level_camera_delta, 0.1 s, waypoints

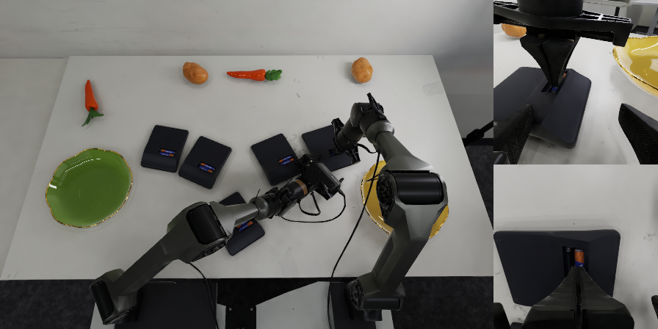R 289 817 411, -2 100 6, 33 7 -94, 0. L 253 820 350, 75 33 57, 60 1 -80, 93. Camera 857, 0 91 41, 100 0 0

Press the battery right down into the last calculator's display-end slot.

R499502499498500501513 L498511497497500503501
